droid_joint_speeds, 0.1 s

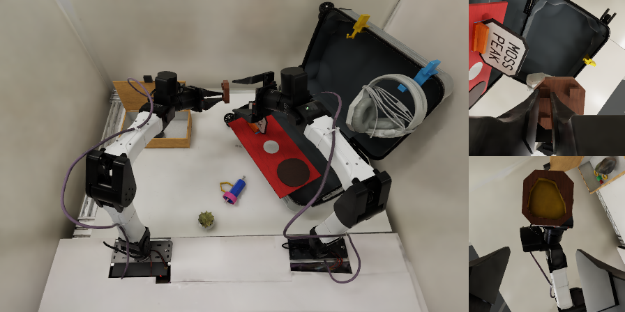R joints 22 90 90 -23 -26 102, 386 -26 370, 59 72 -36, -50 -2 -87, 85. L joints -16 102 86 -7 36 -103, 448 37 305, 54 -78 -32, 53 3 85, 13. Camera -180 5 950, 52 -2 -86, -2 -100 2

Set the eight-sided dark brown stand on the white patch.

[0.00, 0.00, 0.03, 0.04, -0.02, 0.05, 0.01, -0.01, -0.01, -0.04, 0.08, -0.02, -0.05, 1.00]
